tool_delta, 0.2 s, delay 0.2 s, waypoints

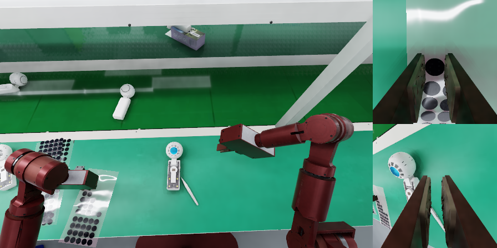R 117 545 222, -53 82 19, 82 56 -12, 7. L -358 662 121, 0 100 0, 100 0 0, 15. Base. Head 0 60. Camera 675, 0 87 50, 100 0 0

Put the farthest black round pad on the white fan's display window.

R501500500500500500499 L501500501500500500495 B500500500 E500499
